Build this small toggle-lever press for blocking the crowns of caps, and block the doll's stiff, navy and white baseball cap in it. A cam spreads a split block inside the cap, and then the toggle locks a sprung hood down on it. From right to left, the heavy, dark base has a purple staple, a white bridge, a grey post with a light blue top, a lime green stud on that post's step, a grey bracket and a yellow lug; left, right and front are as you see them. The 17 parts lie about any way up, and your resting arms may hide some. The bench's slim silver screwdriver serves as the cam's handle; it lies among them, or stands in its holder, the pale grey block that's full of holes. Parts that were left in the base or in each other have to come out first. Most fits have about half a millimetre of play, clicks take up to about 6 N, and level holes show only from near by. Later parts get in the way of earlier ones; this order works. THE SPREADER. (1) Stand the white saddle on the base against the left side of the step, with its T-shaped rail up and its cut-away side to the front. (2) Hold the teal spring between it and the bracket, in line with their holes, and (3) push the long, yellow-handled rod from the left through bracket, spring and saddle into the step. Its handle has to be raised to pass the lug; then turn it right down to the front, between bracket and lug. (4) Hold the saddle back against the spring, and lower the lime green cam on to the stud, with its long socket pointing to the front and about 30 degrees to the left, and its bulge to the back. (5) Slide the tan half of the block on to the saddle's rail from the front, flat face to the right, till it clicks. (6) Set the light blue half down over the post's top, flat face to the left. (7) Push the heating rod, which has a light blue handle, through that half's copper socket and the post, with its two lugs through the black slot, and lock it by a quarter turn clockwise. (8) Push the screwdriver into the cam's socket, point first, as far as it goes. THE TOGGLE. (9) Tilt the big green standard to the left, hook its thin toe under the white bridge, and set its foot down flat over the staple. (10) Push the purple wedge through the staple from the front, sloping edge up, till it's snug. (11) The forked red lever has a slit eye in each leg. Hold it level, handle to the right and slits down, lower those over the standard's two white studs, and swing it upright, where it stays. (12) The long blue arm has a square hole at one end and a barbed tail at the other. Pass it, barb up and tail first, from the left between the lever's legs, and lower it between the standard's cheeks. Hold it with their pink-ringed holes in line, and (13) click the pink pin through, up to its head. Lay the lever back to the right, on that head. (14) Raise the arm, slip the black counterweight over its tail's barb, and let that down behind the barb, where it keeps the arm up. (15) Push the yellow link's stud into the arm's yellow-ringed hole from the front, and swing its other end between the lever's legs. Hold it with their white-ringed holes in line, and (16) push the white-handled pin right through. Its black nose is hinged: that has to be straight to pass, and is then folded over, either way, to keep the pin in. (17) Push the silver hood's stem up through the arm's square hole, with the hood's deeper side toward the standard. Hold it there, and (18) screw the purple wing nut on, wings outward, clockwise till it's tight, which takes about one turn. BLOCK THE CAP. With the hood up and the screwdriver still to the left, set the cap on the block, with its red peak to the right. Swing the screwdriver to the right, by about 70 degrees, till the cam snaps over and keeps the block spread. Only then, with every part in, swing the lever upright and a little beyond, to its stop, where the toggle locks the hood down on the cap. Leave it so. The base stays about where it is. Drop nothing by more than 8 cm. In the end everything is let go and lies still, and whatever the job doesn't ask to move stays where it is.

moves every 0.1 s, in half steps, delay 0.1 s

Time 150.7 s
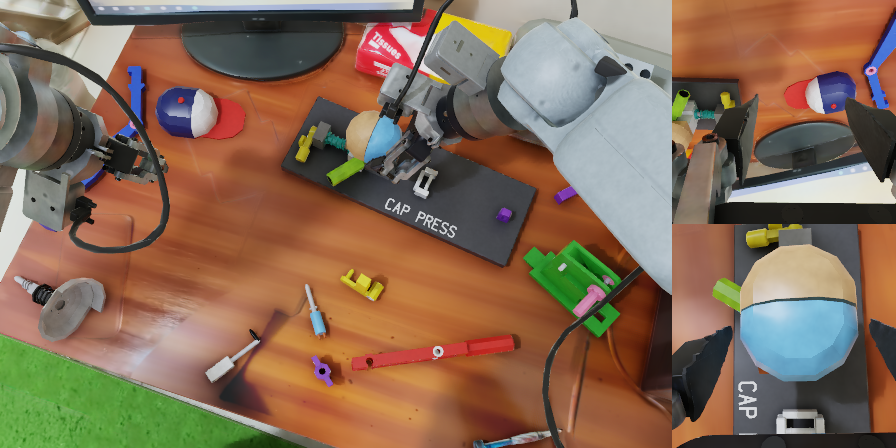C572 R515692342453586519542503591083e585594249 L449662323513595527410501543055e371550258

R514466492
R529440490
R535426486
R522446491
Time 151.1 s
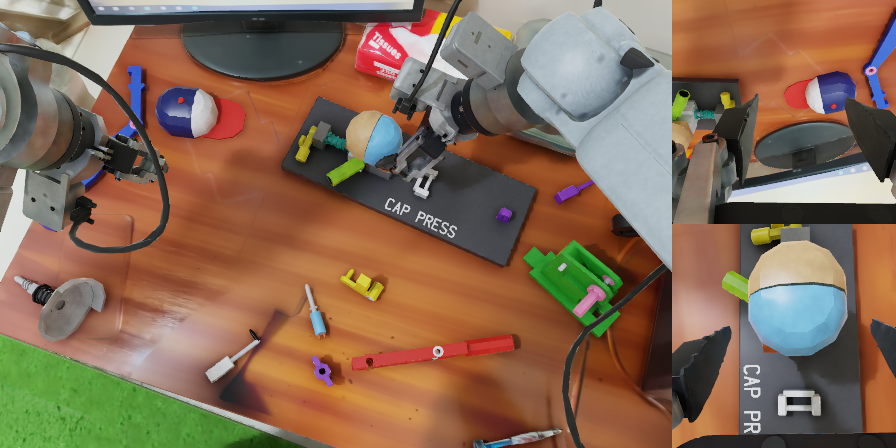C572 R520683340453586519542503591083e587590247 L449662323513595527410501543055e371550258

R504476494
R493496494
R497496497
R497496497
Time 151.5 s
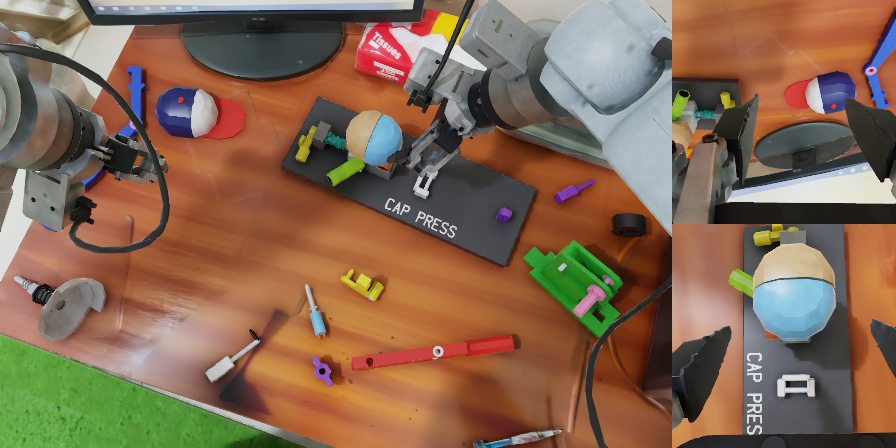C572 R521680339453586519542503591083e589588245 L449662323513595527410501543055e371550258

R497496497
R497496499
hold
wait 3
R490484476500512500467
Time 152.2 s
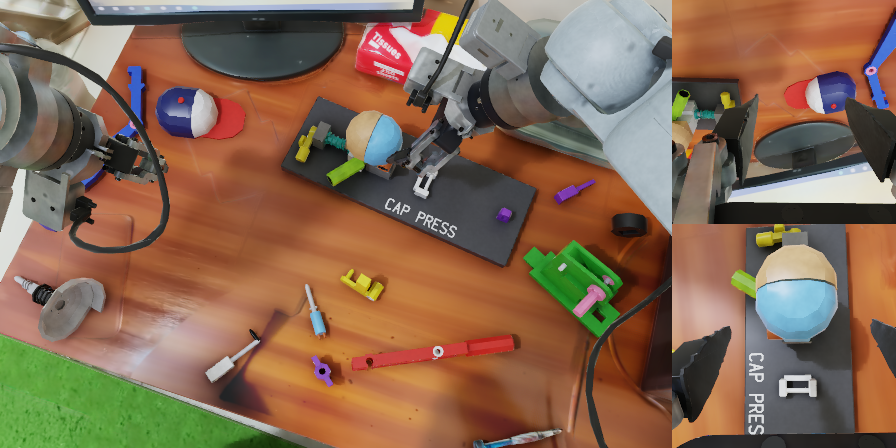C572 R521680339453586519542503591083e590587244 L449662323513595527410501543055e371550258

R482470451500522500467
R478472451500514500473
R468488444500514500490e528480469
R470498437500522500500e531484466
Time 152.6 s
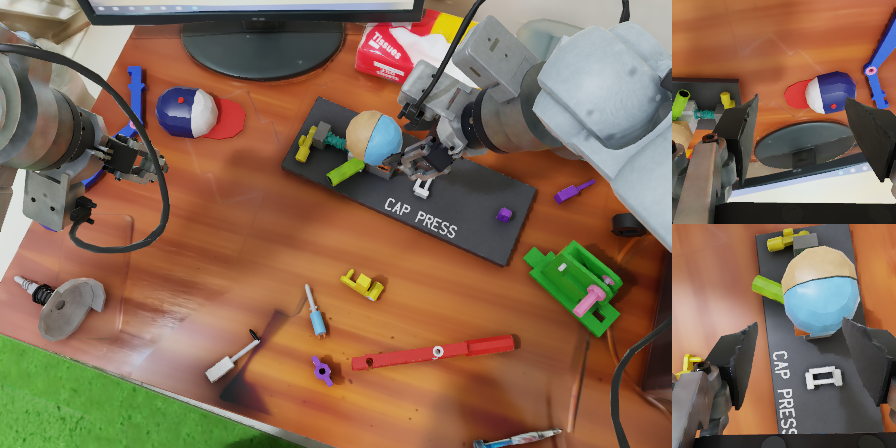C572 R518676333456586525554503584051e596586238 L449662323513595527410501543055e371550258

R473504429498520496500
R471510430499518498500
R465514430500518500500
R468522422499520498500e514496481
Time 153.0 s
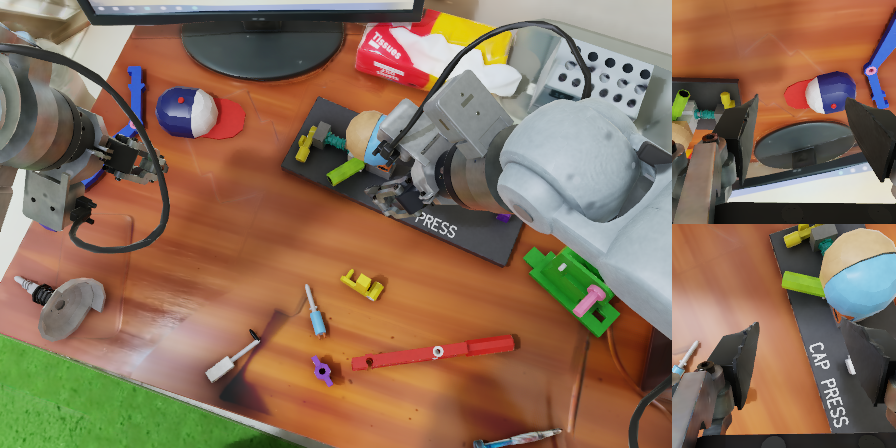C572 R514676322461586533567502574050e602585233 L449662323513595527410501543055e371550258

R468526422499518498500e510498487
R469524424499518498500
R470526426497518499500
R467528425498518501500
